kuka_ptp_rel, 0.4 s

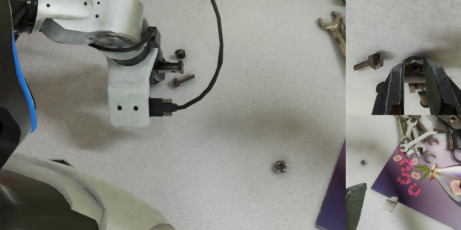R joints 28 -39 -70 -47 35 67 68, 164 -273 193, 74 34 -58, 41 -91 -2, 82. L joints -86 44 -106 5 23 -5 -54, 311 94 13, 24 7 -97, -26 97 0, 15. Camera -64 -220 701, 40 33 -85, 38 -91 -17

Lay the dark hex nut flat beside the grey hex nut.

L: PTP_REL {A1 -4.49, A2 -0.04, A3 1.80, A4 -8.10, A5 -1.14, A6 0.55, A7 -4.55}
L: GRIP(0.0)
